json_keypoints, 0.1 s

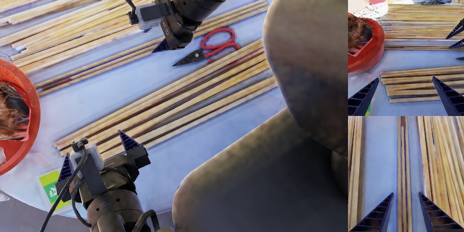R 397 -5 40, 14 60 -79, 98 -22 0, 50. L 247 215 145, 81 -14 -57, -17 -99 0, 103. Camera 86 143 961, 15 -10 -98, -56 -83 0
{"right": {"points": [380.7, -76.7, 134.2, 363.1, 3.0, 39.5, 431.6, -12.5, 39.8]}, "left": {"points": [150.2, 231.8, 213.6, 236.8, 154.4, 144.9, 257.9, 276.0, 145.4]}}

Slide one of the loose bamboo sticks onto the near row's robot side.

{"right": {"points": [381.6, -77.1, 129.7, 363.9, 2.5, 34.9, 432.3, -12.9, 35.2]}}
